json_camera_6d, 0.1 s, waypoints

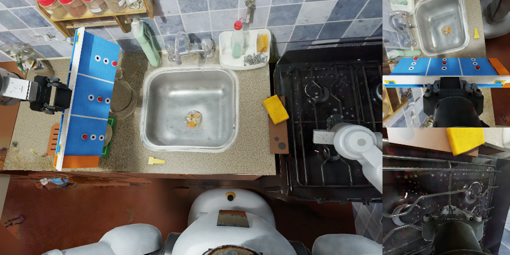R 530 -24 902, 30 -23 92, -6 -97 -23, 6. L -377 -87 705, 14 0 99, -17 98 2, 56. Camera 1363, -16 -27 -95
{"right": {"position": [0.530, -0.024, 0.902], "rotation": [-0.951, -0.017, 0.307, -0.056, -0.972, -0.229], "gripper": 0.006}, "left": {"position": [-0.377, -0.087, 0.705], "rotation": [0.975, 0.173, -0.140, -0.172, 0.985, 0.020], "gripper": 0.056}}

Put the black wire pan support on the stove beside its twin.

{"right": {"position": [0.528, -0.019, 0.910], "rotation": [-0.951, -0.014, 0.308, -0.058, -0.973, -0.223], "gripper": 0.000}, "left": {"position": [-0.376, -0.087, 0.705], "rotation": [0.973, 0.171, -0.153, -0.170, 0.985, 0.019], "gripper": 0.015}}
